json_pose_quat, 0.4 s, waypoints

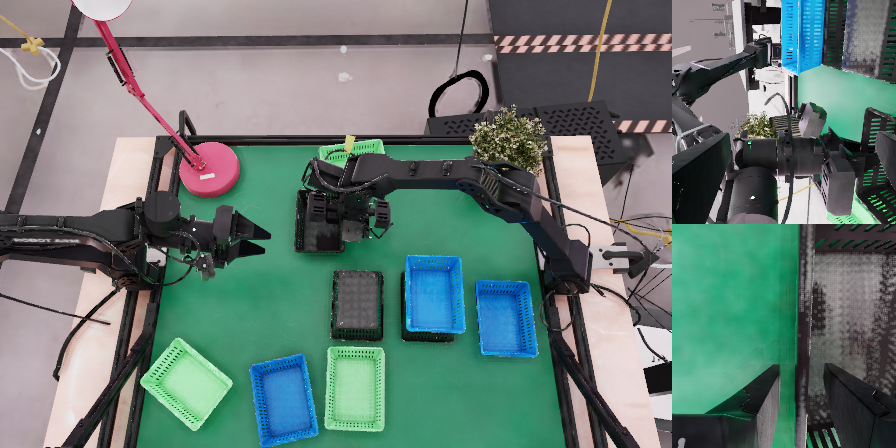R 130 16 40, 0 23 -97, 0 97 23, 23. L 14 162 209, -2 -96 -28, 1 28 -96, 77. Camera -310 -11 1049, 40 4 -92, 2 -100 -3
{"right": {"position": [0.130, 0.016, 0.040], "rotation": [0.002, -0.001, 0.993, 0.116], "gripper": 0.023}, "left": {"position": [0.014, 0.162, 0.209], "rotation": [0.008, -0.009, -0.801, 0.598], "gripper": 0.077}}

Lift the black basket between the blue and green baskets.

{"right": {"position": [0.131, 0.017, 0.041], "rotation": [0.001, 0.002, 0.993, 0.114], "gripper": 0.000}, "left": {"rotation": [0.006, -0.007, -0.803, 0.596], "gripper": 0.078}}
